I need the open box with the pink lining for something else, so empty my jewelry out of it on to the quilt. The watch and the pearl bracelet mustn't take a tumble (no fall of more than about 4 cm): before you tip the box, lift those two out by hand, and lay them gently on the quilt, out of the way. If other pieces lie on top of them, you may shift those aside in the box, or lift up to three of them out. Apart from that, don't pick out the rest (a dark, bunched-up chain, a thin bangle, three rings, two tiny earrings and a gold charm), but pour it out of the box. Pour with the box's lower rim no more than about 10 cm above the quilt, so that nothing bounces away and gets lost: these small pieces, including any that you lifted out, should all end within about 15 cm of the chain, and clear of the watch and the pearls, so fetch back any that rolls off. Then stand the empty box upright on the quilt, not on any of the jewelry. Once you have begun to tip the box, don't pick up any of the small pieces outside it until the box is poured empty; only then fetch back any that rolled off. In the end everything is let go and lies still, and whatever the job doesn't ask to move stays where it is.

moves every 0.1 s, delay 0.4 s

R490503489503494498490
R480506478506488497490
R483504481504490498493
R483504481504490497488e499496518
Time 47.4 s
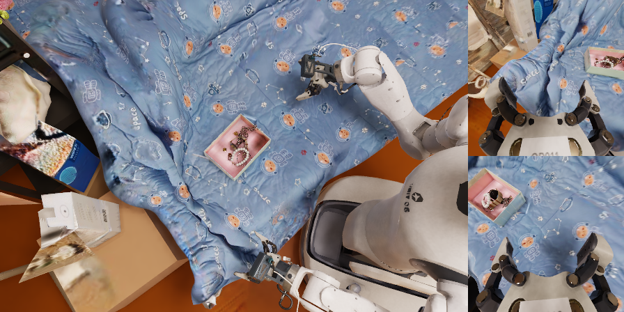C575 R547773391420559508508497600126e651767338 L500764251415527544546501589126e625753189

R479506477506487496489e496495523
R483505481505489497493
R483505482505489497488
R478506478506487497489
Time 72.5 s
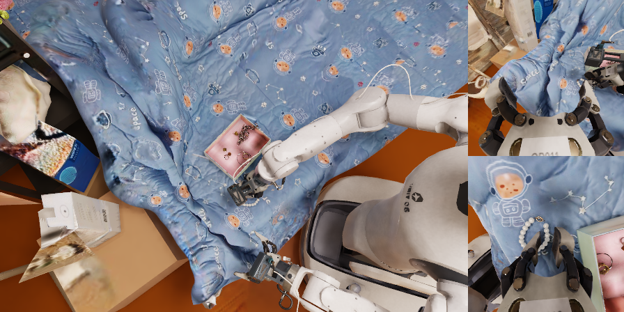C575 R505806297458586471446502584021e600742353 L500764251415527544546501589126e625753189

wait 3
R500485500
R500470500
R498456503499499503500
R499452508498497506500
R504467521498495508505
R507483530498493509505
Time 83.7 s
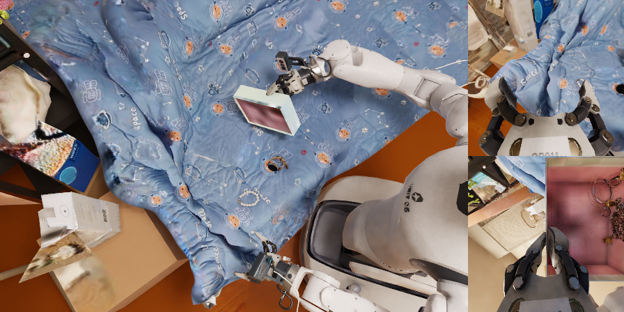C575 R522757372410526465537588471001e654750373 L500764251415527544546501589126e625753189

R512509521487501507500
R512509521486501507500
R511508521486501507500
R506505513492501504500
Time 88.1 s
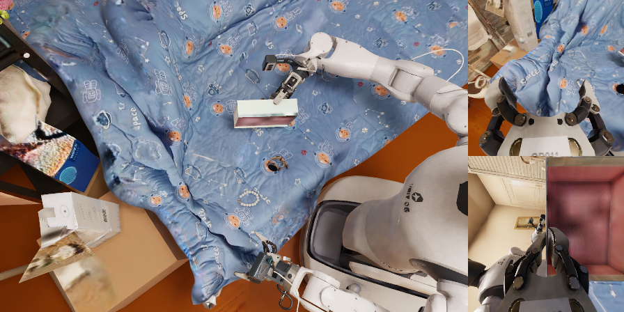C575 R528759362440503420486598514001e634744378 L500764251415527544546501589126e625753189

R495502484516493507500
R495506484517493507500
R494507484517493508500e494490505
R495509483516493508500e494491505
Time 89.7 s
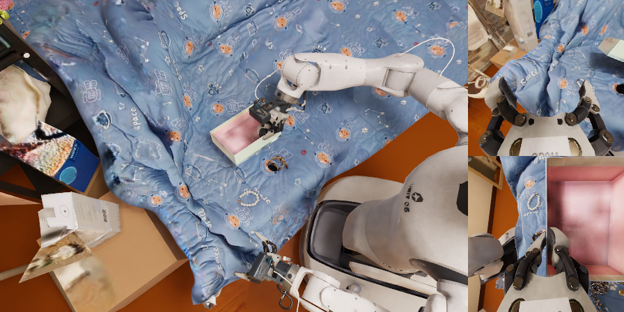C575 R520779338459561432437534570001e624738380 L500764251415527544546501589126e625753189

R498515493507496502500
R496515496508497504500
R496515495507497503500
R498513495506497502500
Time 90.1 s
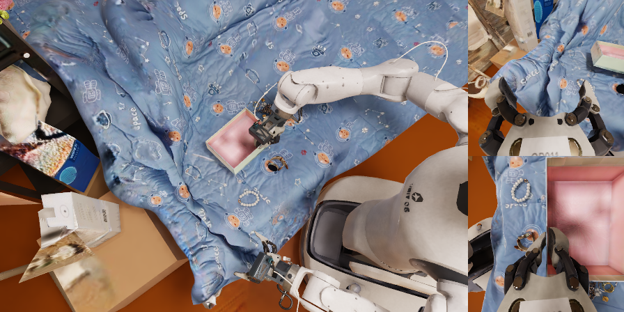C575 R517790334458570443428513569001e622740377 L500764251415527544546501589126e625753189

R498510496505498502500
R499508499
R500508500
R500508501
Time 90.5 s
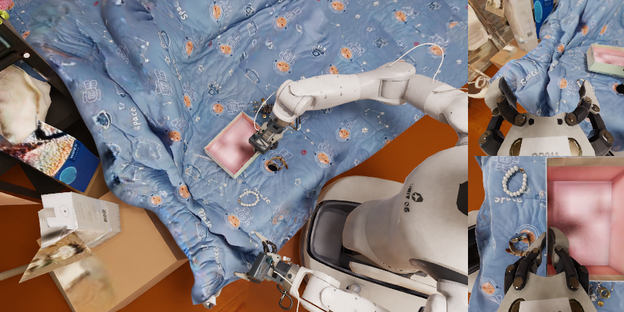C575 R516795331458574448425503566001e621742375 L500764251415527544546501589126e625753189

R501509501
R501508501
R500506501
R500504501500500500534
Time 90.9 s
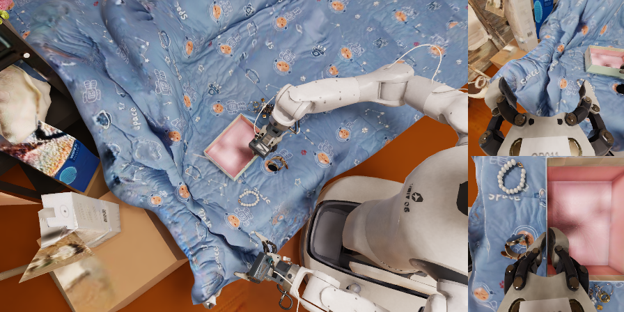C575 R516798330457575450424500565001e621742374 L500764251415527544546501589126e625753189

R500503501500500500534
R501503502501500499525
R501502502501500499506
R500501502
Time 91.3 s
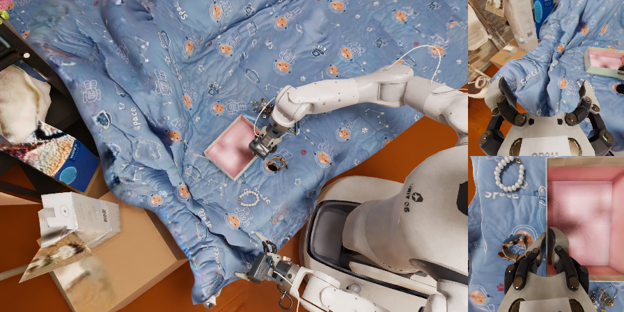C575 R516800331457575450424500565001e621743373 L500764251415527544546501589126e625753189

R499501502
R499501502
hold
hold
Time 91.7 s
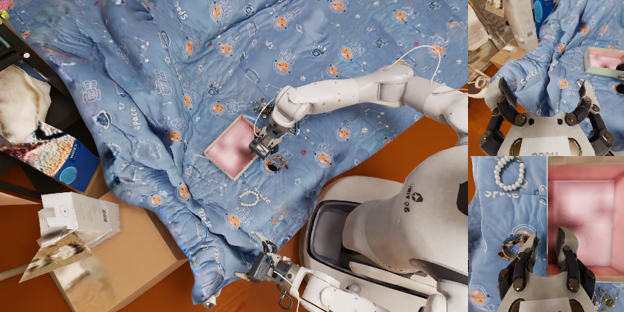C575 R516800330457575450424500565034e620743373 L500764251415527544546501589126e625753189

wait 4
R500483500
R500466500
R504455500500500504510
R510457500500500506510
R522465499500500508529
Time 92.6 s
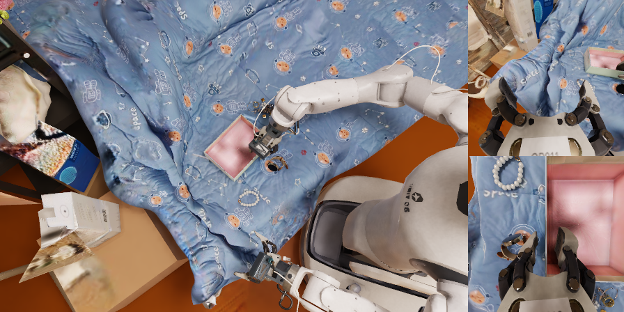C575 R516800331458576450424501565034e621742374 L500764251415527544546501589126e625753189

R530471498500500510524
R534474498501499511535
R534474497501499511524
R534474497501500511535e544488513
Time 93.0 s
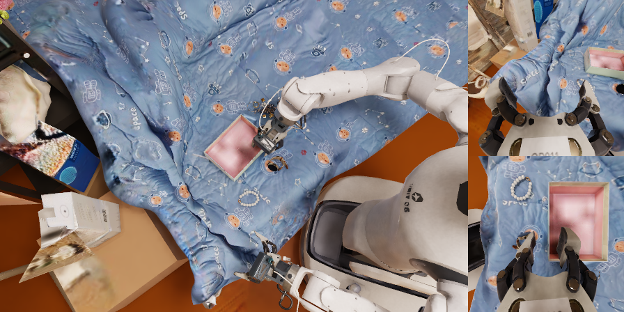C575 R519784331454573450424497565047e626739379 L500764251415527544546501589126e625753189

R535474497501500510524e544483512
R522485497500499506514
R509496498
R502501500
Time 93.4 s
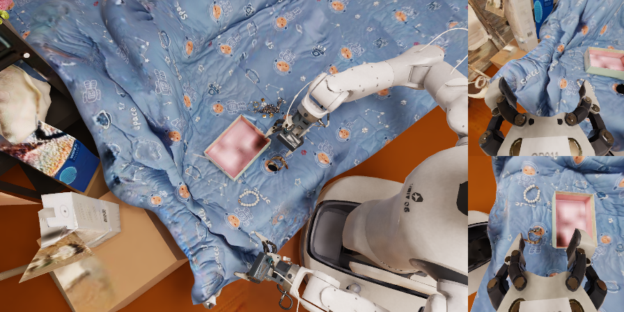C575 R531772331442565451426484565090e641735386 L500764251415527544546501589126e625753189

hold
hold
hold
hold
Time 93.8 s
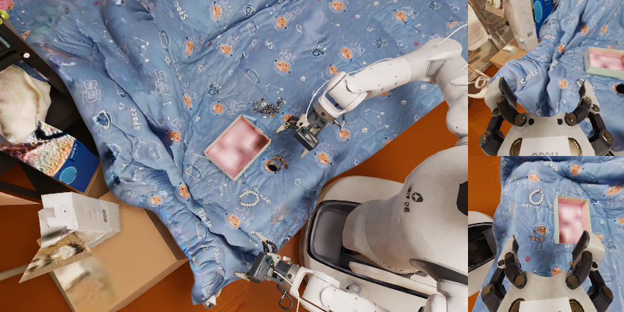C575 R538767330438561451427478565108e651732389 L500764251415527544546501589126e625753189

hold
hold
hold
hold
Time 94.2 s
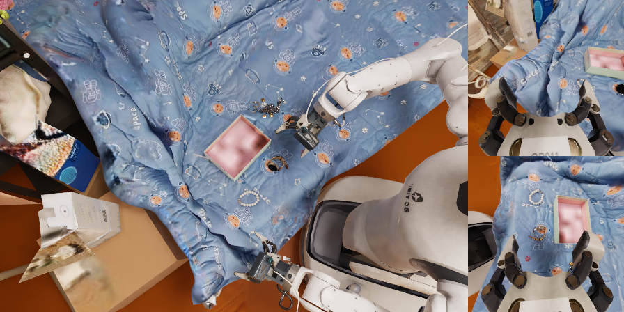C575 R538767330438561451427478565108e651731389 L500764251415527544546501589126e625753189

hold
hold
hold
hold
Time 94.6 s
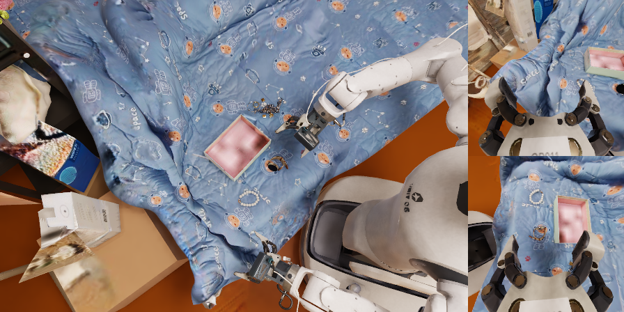C575 R538767330438561451427478565108e651731389 L500764251415527544546501589126e625753189

done
